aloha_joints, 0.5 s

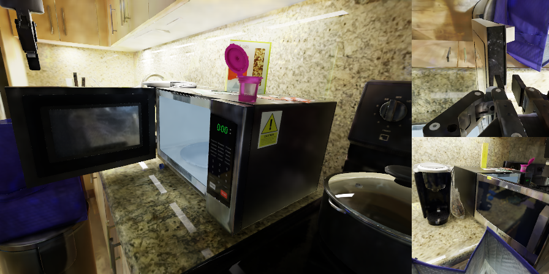R joints 9 -24 13 -121 11 103 31, 410 215 342, 4 13 -99, 18 97 13, 17. Camera 318 -450 328, 71 65 -28, 68 -73 5
[0.149, -0.413, 0.233, -2.106, 0.192, 1.801, 0.536, 0.19]

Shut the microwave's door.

[0.096, -0.275, 0.455, -1.997, 0.037, 1.804, 1.137, 0.00]
